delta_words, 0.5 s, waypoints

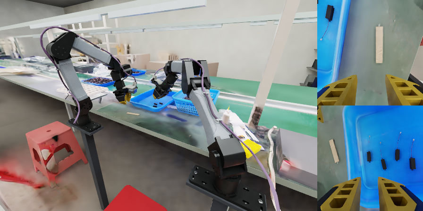R -12 306 820, -55 81 22, 61 20 76, 22. L -199 321 791, 30 95 -6, -29 3 -96, 36. Camera 397, 0 40 91, 100 0 0

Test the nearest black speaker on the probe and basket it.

R left 13 down 11 away 2 ccw 1 tipleft 2 close 1 L right 3 down 6 near 10 tipnear 3 tipright 1 close 1
